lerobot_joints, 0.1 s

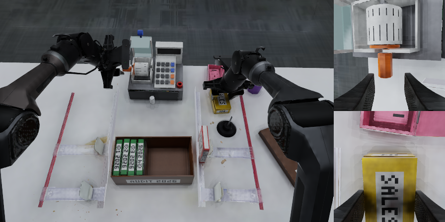R joints 7 132 -98 6 51 -1, 489 -230 42, 12 8 -99, 7 -99 -8, 53. L joints -14 128 -110 -16 44 87, 548 112 123, 47 -28 -84, -87 3 -50, 32. Camera 13 -38 692, 54 0 -84, 0 -100 0
{"right_j1.pos": 6.7, "right_j2.pos": 131.8, "right_j3.pos": -98.1, "right_j4.pos": 5.6, "right_j5.pos": 50.9, "right_j6.pos": -1.3, "right_grip.pos": 53, "left_j1.pos": -13.7, "left_j2.pos": 128.2, "left_j3.pos": -109.6, "left_j4.pos": -16.2, "left_j5.pos": 43.7, "left_j6.pos": 87.0, "left_grip.pos": 32}

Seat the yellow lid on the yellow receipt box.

{"right_j1.pos": 6.3, "right_j2.pos": 132.3, "right_j3.pos": -98.5, "right_j4.pos": 5.0, "right_j5.pos": 51.9, "right_j6.pos": -0.9, "right_grip.pos": 42, "left_j1.pos": -13.7, "left_j2.pos": 128.2, "left_j3.pos": -109.6, "left_j4.pos": -16.2, "left_j5.pos": 43.7, "left_j6.pos": 87.0, "left_grip.pos": 32}
